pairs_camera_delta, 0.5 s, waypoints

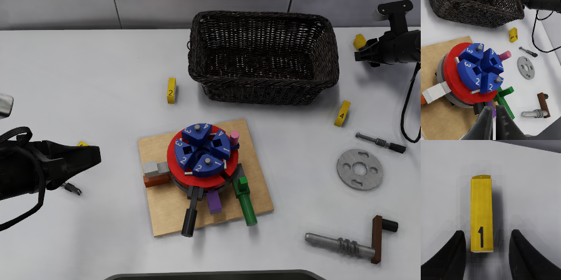R 356 -199 892, -17 -16 97, 96 -22 14, 31. L -156 18 514, 72 -18 67, 68 -3 -74, 0. Camera 698, 1 -50 -87

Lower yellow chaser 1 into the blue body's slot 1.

R: position x=-4 y=-7 z=-6 rotation rx=+1.2 ry=+0.4 rz=-0.2 grip=-4 | L: rotation rx=-0.1 ry=+0.0 rz=+0.0
